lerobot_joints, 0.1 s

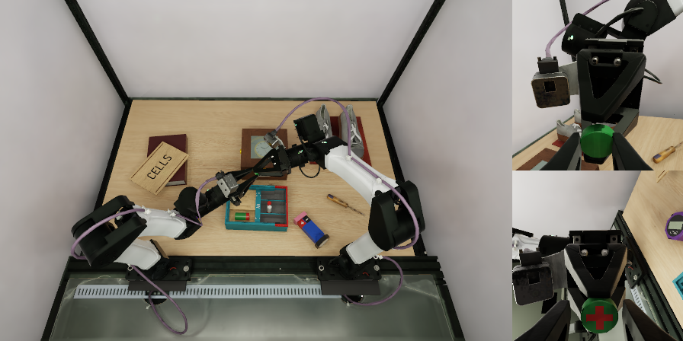R joints 25 89 66 -31 -75 24, 230 -15 262, -28 94 -22, 29 -13 -95, 36. L joints -48 82 16 79 12 7, 218 5 255, 48 -85 23, -84 -52 -18, 23. Camera -179 -1 961, 50 -1 -86, 0 -100 1
{"right_j1.pos": 25.3, "right_j2.pos": 88.8, "right_j3.pos": 65.9, "right_j4.pos": -30.9, "right_j5.pos": -75.0, "right_j6.pos": 24.1, "right_grip.pos": 39, "left_j1.pos": -47.7, "left_j2.pos": 81.8, "left_j3.pos": 16.3, "left_j4.pos": 79.3, "left_j5.pos": 11.6, "left_j6.pos": 7.3, "left_grip.pos": 25}

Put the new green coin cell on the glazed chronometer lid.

{"right_j1.pos": 25.3, "right_j2.pos": 88.8, "right_j3.pos": 65.9, "right_j4.pos": -30.9, "right_j5.pos": -75.0, "right_j6.pos": 24.0, "right_grip.pos": 0, "left_j1.pos": -47.7, "left_j2.pos": 81.8, "left_j3.pos": 16.2, "left_j4.pos": 79.4, "left_j5.pos": 11.7, "left_j6.pos": 7.3, "left_grip.pos": 0}
